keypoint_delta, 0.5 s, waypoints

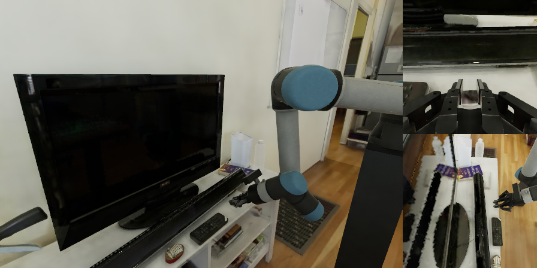R 140 510 703, -56 63 54, 69 0 72, 21. Camera 868, 0 29 96, 100 0 0

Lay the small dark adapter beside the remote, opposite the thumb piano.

R499514504515501514486501484
